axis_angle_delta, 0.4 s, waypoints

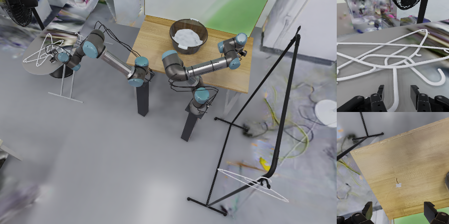R 372 -355 403, 46 1 -89, 0 100 1, 87. L -289 1056 24, 15 74 -65, 98 -19 1, 49. Camera -1050 -474 1805, 43 18 -89, 52 -85 8

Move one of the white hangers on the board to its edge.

left position: 0.0 0.4 -1.0; rotation: 0.98 -0.06 -0.18 0.4; gripper: 4.6
